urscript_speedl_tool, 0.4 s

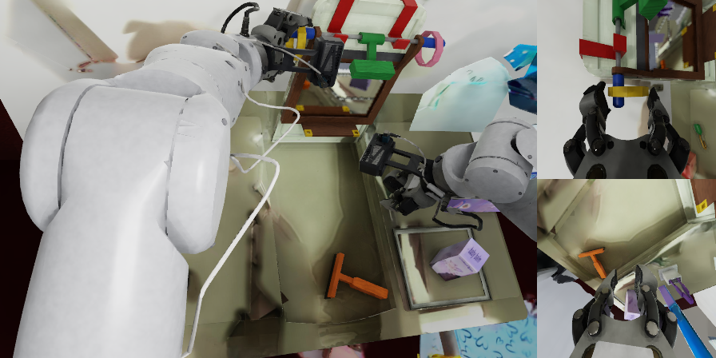R 406 719 287, -18 98 10, 49 0 87, 30. L 192 604 507, 61 41 68, 6 83 -56, 67. Camera 866, 22 90 37, 97 -24 0

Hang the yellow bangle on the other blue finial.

speedl(in_tool([0.000, 0.000, 0.000, 0.00, 0.00, 0.00]), a=5) # right
rq_move(191) # right
speedl(in_tool([-0.002, -0.001, 0.001, 0.00, 0.00, 0.00]), a=5) # left
rq_move(64) # left
